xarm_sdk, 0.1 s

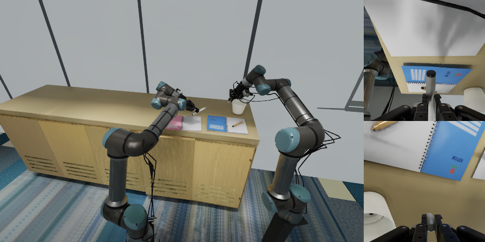R 615 -241 148, 42 34 -84, -4 93 36, 15. L 529 41 119, -22 -81 -55, 97 -26 0, 12. Camera -566 325 719, 84 -13 -52, -15 -99 1
right.set_servo_cartesian([614.6, -241.0, 148.2, 156.7, 24.0, 172.4])
right.set_gripper_position(141)
left.set_servo_cartesian([529.1, 41.1, 119.2, -179.8, 56.9, 75.2])
left.set_gripper_position(118)

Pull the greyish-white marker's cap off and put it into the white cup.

right.set_servo_cartesian([640.6, -342.7, 149.8, 178.5, 25.7, 184.1])
right.set_gripper_position(3)
left.set_servo_cartesian([529.2, 41.2, 119.1, -179.8, 56.8, 75.2])
left.set_gripper_position(0)
